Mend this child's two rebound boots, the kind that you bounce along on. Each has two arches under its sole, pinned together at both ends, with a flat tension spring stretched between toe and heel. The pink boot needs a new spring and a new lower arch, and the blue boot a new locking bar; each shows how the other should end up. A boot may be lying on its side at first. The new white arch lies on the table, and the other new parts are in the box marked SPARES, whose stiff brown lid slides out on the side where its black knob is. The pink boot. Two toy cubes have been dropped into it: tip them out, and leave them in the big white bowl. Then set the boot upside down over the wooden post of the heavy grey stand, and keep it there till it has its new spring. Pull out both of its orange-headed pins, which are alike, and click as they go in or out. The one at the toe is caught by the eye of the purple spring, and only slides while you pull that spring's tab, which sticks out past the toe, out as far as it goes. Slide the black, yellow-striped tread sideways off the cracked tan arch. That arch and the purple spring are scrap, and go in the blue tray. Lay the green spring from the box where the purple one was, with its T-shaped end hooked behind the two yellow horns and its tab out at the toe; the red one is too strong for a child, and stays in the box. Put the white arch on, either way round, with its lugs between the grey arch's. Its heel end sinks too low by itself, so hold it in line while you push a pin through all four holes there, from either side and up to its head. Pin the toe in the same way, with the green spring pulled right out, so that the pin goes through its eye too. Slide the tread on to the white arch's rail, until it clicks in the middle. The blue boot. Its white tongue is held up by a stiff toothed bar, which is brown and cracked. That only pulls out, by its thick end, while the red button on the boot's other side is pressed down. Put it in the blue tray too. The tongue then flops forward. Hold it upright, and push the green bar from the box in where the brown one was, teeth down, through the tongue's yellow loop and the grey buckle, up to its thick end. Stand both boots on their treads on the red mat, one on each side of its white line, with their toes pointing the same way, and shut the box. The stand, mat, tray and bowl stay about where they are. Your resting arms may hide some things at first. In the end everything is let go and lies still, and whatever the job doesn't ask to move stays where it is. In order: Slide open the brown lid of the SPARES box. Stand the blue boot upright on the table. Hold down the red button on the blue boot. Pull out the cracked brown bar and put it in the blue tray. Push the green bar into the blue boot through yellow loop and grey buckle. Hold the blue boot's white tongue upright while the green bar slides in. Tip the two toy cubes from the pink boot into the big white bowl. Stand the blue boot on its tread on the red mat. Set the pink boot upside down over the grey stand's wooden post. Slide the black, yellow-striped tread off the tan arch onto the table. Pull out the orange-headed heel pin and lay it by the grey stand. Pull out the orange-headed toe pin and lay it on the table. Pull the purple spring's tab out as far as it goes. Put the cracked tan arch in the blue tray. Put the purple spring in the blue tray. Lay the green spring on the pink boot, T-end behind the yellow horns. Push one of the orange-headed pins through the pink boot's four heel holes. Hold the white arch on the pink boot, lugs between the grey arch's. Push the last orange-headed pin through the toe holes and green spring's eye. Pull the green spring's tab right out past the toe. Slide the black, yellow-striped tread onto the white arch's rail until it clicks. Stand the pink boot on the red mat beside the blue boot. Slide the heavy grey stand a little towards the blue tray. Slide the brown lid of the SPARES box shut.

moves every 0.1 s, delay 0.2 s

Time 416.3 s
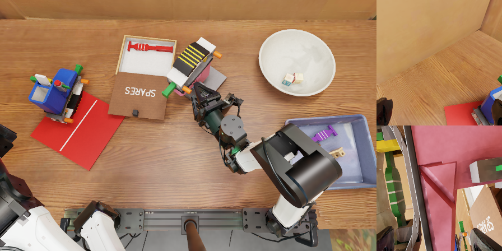C572 R505670335449509586494599486066 L390625291428534561564498577080

L495509505
L497508504
L499506503
L500505501
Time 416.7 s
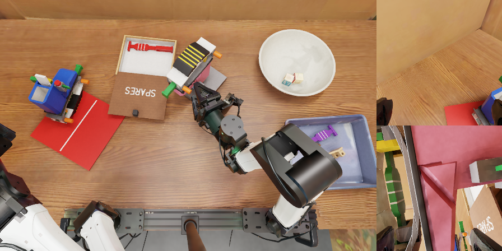C572 R505670335449509586494599486066 L388626292429536560564498577080

L500504501
L500504500
L500504500
L500504500
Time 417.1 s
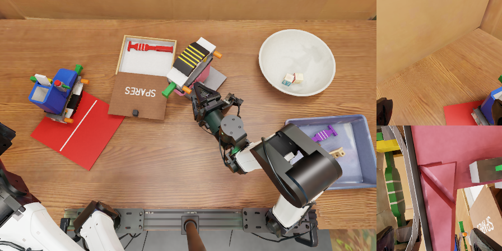C572 R505670335449509586494599486066 L388626292429536561565498576080

L500504500
L500504500
hold
hold
hold
